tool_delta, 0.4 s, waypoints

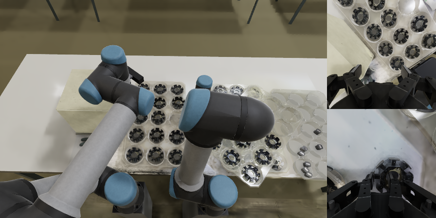R 199 959 596, 0 100 -1, 68 -1 -73, 29. L -164 690 472, -1 100 0, 75 1 -66, 85. Camera 987, 0 84 55, 100 0 0

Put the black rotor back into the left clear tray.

R498498453501500501471
